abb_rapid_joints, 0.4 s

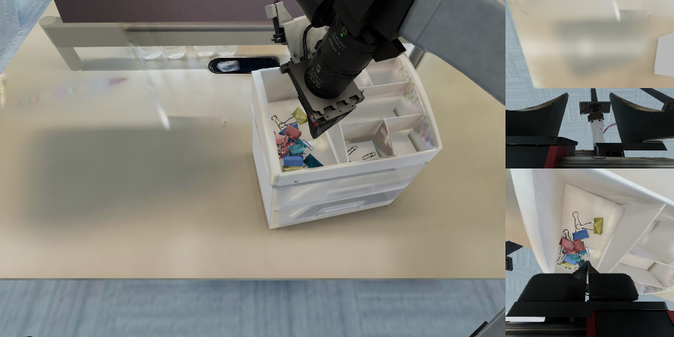R joints 32 110 114 -75 2 4, 338 -105 202, 29 14 -95, 46 -89 1, 0. L joints 11 85 111 -88 6 10, 269 352 312, 47 -1 -88, -1 -100 1, 87. Camera 53 -4 550, 52 -1 -85, -1 -100 0
T_ROB_R: MoveAbsJ [31.9,109.9,114.0,-75.3,1.7,4.1], vmax, fine, tool0;
T_ROB_R: g_MoveTo 0.0;
T_ROB_L: MoveAbsJ [11.2,85.0,111.0,-88.4,5.9,10.0], vmax, fine, tool0;
T_ROB_L: g_MoveTo 87.0;

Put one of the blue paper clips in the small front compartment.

T_ROB_R: MoveAbsJ [32.4,111.7,115.6,-75.8,3.9,4.4], vmax, fine, tool0;
